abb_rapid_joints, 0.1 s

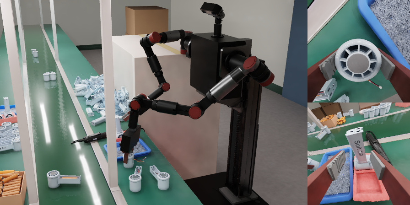R joints 0 114 -65 -99 -149 -77 -8, 472 -149 146, 85 4 -53, -7 -98 -17, 45. L joints -130 -110 123 -50 -8 84 0, 536 124 47, 12 -10 -99, -62 -78 0, 56. Camera 943 1615 903, -32 -88 -34, -94 34 0
T_ROB_R: MoveAbsJ [-0.4,114.1,-65.4,-98.8,-148.7,-77.2,-7.7], vmax, fine, tool0;
T_ROB_R: g_MoveTo 45.1;
T_ROB_L: MoveAbsJ [-130.2,-110.5,123.3,-49.9,-7.7,84.5,0.1], vmax, fine, tool0;
T_ROB_L: g_MoveTo 55.7;

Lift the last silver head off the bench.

T_ROB_R: MoveAbsJ [-0.8,114.3,-65.4,-98.6,-148.5,-77.3,-7.8], vmax, fine, tool0;
T_ROB_R: g_MoveTo 45.8;
T_ROB_L: MoveAbsJ [-131.1,-110.9,122.9,-49.7,-7.7,85.8,-1.3], vmax, fine, tool0;
T_ROB_L: g_MoveTo 14.7;
